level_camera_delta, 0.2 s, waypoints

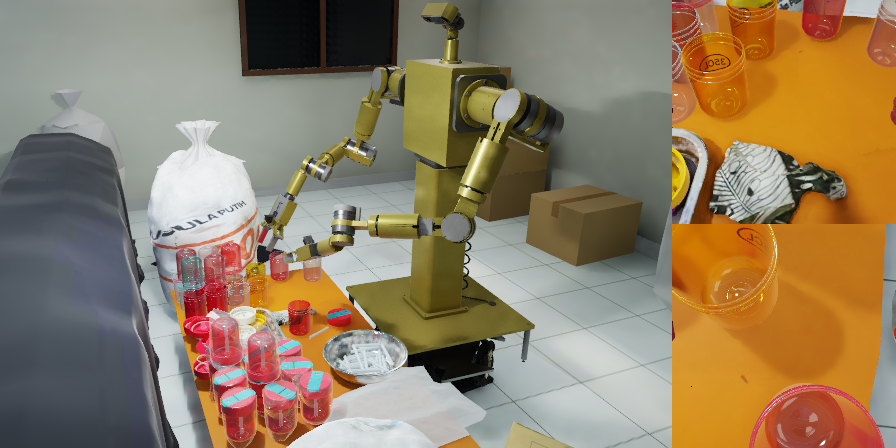R -269 839 2053, -47 85 -25, -48 0 88, 81. L -118 753 1748, -39 48 79, 89 0 45, 82. Camera 997, 0 34 94, 100 0 0

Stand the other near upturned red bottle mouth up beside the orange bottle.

R440450430490498519502 L500500500500500499501
